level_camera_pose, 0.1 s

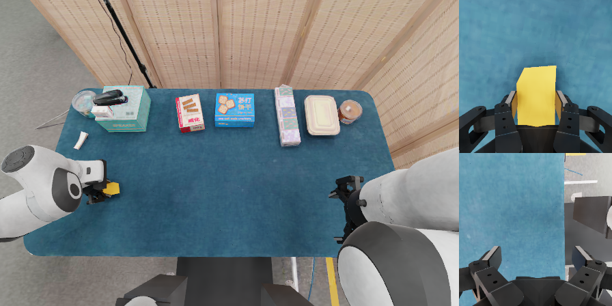R 245 468 37, -1 100 -2, -7 -2 -100, 85. L -456 734 158, 1 100 1, 23 1 -97, 45. Camera 770, 1 92 38, 100 -1 0
R561617259499600498493498400085 L386683289501600501523501403045

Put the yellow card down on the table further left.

L384686290500600500523500403005
